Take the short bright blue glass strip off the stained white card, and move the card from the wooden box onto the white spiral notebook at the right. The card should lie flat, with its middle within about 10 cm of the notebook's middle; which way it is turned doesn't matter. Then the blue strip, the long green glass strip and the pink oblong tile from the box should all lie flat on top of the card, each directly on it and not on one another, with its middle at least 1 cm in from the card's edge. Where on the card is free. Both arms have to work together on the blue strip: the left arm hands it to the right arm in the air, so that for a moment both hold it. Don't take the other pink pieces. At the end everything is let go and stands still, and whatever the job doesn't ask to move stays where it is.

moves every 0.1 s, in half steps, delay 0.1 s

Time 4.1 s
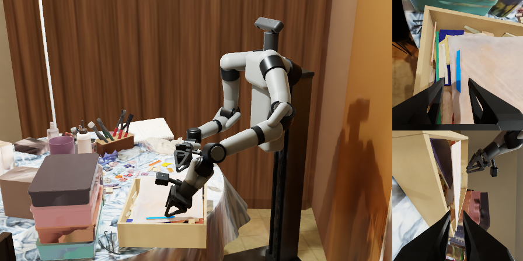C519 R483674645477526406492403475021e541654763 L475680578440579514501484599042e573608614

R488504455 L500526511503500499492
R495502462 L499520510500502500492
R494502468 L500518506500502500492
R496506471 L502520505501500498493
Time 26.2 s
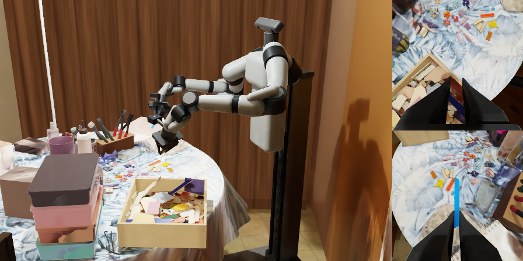C519 R452666767484568429404505526007e551633806 L468654640471587540573492568021e567594615

R493516649503546497500 L519498347490450492500
R490512647503548499500 L522500349489450494500
R486516650502550501500 L529508349488448492500
R481516653502552501500 L534518351489446490500
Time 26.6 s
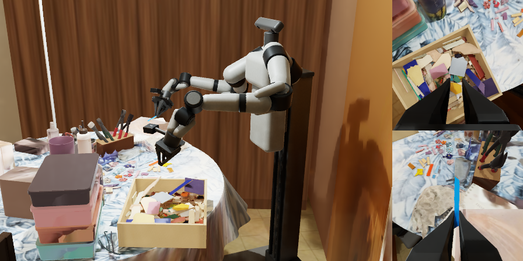C519 R449668795464569438416505554007e556634807 L470652610465591522546496589021e570591613

R474514648501556503500 L539530357490446492500
R468510644502558505500 L539534361489446494500
R462510635504556506500 L535550389491452495500
R462514631504556506500 L532560412491458495500
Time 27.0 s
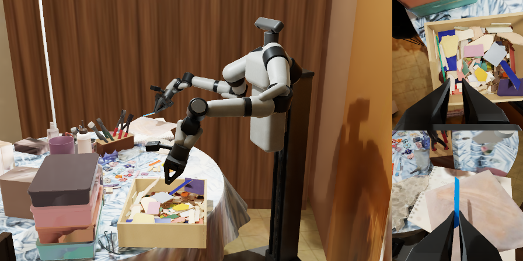C519 R444671824442570458443502582007e554635805 L478656580464593500509504599021e569593613

R467526605502550505500 L518562455498476495500
R473536582501542503500 L509560486501490496500
R488542547500526500500 L499534502
R496542522500512500500 L500514500
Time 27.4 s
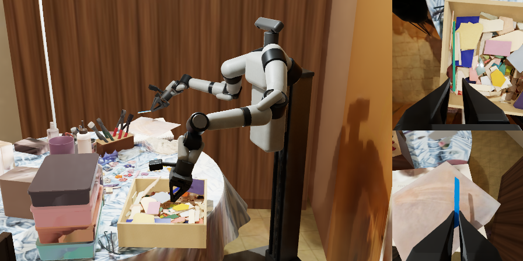C519 R438677844430569480471499596007e546635803 L481667572467594493495505600021e566598615

R500526506 L502502494
R502512507 L502500494
R500498506 L502502494
R500498506 L502502494
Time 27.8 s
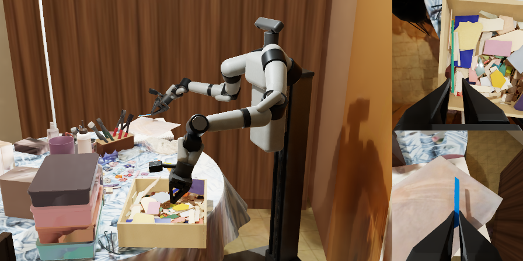C519 R438681845430569481474500597007e544636801 L481667573467594494495505600021e566599615

R500500506 L502502494
R500500506 L502502494
R502500507 L502502494
R502500507 L501502496
R502500507 L503502497
R502500507
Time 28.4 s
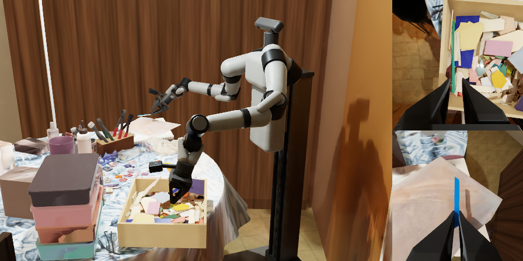C519 R438681845430569481474500597007e544636801 L481667572467594493494505600021e566599615

R502502507
R502502507
R502502507
R501500504
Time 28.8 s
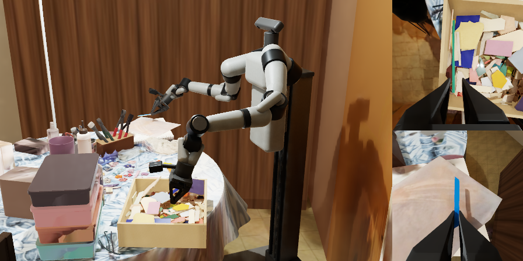C519 R438681845430569481475500597007e544636801 L481668572467594493494505600021e566599615

R501500504
hold
hold
R501500504
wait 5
R503518499 L503516497501500498500
R503538499499498502500 L506534496500500494500
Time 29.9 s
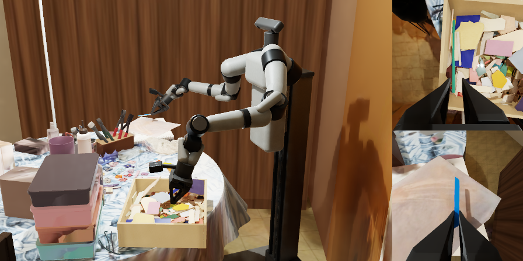C519 R438682846429568482475499597007e544636801 L481668572467594493494506600021e565599615

R505546498 L515566493500498487500
R506542496 L513584498503500486500
R501528496 L513580507504502489500
R499520496 L509566510505502493500
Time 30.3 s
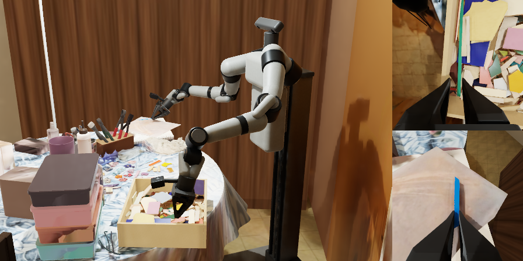C519 R439689846429568481474499597007e543636800 L485680568474596491492508599021e561602618

R501512498 L504542506
R499508496 L502530505
R499504496 L501518504
R499502496 L502518505
